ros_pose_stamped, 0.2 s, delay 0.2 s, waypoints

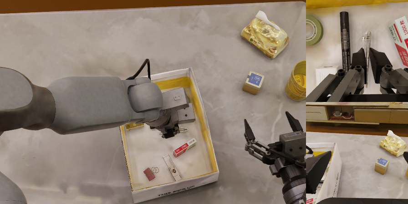R 414 -209 252, 96 14 -26, 14 -99 -2, 98. L 469 -25 29, 7 -34 -94, -99 -13 -2, 11. Camera 106 65 1064, 40 -2 -92, -5 -100 0
right_pose: {position: {x: 0.4141, y: -0.2093, z: 0.2516}, orientation: {x: -0.791, y: -0.049, z: -0.608, w: 0.052}}
right_gripper: {position: 0.0984}
left_pose: {position: {x: 0.4686, y: -0.0246, z: 0.0291}, orientation: {x: 0.739, y: -0.650, z: 0.141, w: 0.108}}
left_gripper: {position: 0.0108}

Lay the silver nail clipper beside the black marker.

left_pose: {position: {x: 0.4758, y: -0.0320, z: 0.0205}, orientation: {x: 0.746, y: -0.641, z: 0.145, w: 0.106}}
left_gripper: {position: 0.0000}
